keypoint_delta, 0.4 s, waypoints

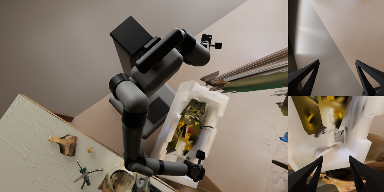R 247 1207 -186, -18 98 5, 89 18 -41, 67. L 469 1425 661, 41 77 49, -1 54 -84, 89. Base. Camera 1134, 0 98 18, 100 0 0

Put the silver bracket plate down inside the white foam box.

done
